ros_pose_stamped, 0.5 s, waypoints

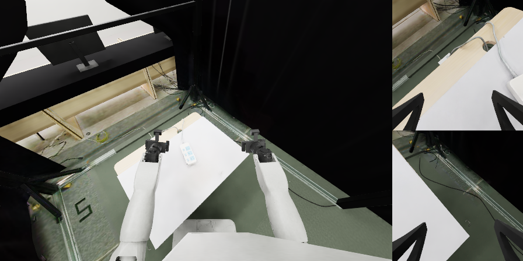R 586 -280 166, 77 -6 -64, 2 -99 12, 90. L 586 301 168, 76 11 -64, -1 -98 -18, 89. Base. Camera 161 61 903, 57 0 -82, 0 -100 -1
right_pose: {position: {x: 0.5858, y: -0.2801, z: 0.1659}, orientation: {x: 0.903, y: 0.037, z: 0.424, w: 0.051}}
right_gripper: {position: 0.0896}
left_pose: {position: {x: 0.5864, y: 0.3012, z: 0.1683}, orientation: {x: -0.904, y: 0.043, z: -0.417, w: 0.082}}
left_gripper: {position: 0.0893}
base: {forward: 0.0000, left: 0.0000, turn_left: 0.000}

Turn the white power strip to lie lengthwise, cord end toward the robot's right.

right_gripper: {position: 0.0895}
left_pose: {position: {x: 0.5864, y: 0.3011, z: 0.1683}, orientation: {x: -0.904, y: 0.043, z: -0.417, w: 0.082}}
left_gripper: {position: 0.0891}
base: {forward: 0.0194, left: -0.0158, turn_left: 0.018}
